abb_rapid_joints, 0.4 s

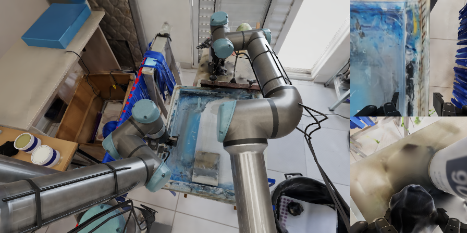R joints 105 -17 21 -98 -94 135, 852 70 8, 8 -5 -100, 87 -49 9, 71. L joints 58 -96 148 -145 -88 -37, 341 236 29, 7 1 -100, -8 100 0, 57. Camera 58 16 775, 49 24 -84, 25 -96 -13
T_ROB_R: MoveAbsJ [105.0,-16.7,21.1,-98.0,-93.9,134.7], vmax, fine, tool0;
T_ROB_R: g_MoveTo 70.8;
T_ROB_L: MoveAbsJ [57.7,-96.0,148.0,-145.1,-87.5,-36.5], vmax, fine, tool0;
T_ROB_L: g_MoveTo 56.7;

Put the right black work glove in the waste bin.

T_ROB_R: MoveAbsJ [105.0,-17.6,19.5,-95.7,-93.9,134.8], vmax, fine, tool0;
T_ROB_R: g_MoveTo 31.0;
T_ROB_L: g_MoveTo 56.5;
